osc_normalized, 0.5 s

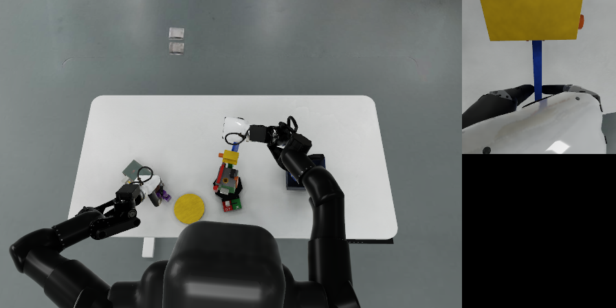R 549 -52 131, 20 -4 -98, 28 96 1, 7, tips -20 121 198, -21 156 219, -32 110 174, -53 115 167, -72 125 156. L 351 215 82, -20 -41 -89, 97 1 -23, 9, tips 30 120 189, 33 166 199, 39 126 149, 60 131 142, 82 135 135. Camera 15 -40 1221, 40 1 -92, -2 -100 -2

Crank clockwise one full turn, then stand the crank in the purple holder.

[0.000, 0.000, 0.000, 0.000, 0.000, 0.000, 1.00, 0.000, 0.000, 0.000, 0.000, 0.000, 0.000, 0.000, 0.000, 0.000, 0.000, 0.000, 0.000, 0.000, 0.000, 0.000, 0.005, 0.003, -0.020, 0.000, 0.000, 0.000, 1.00, 0.000, 0.000, 0.000, 0.000, 0.000, 0.000, 0.000, 0.000, 0.000, 0.000, 0.000, 0.000, 0.000, 0.000, 0.000]
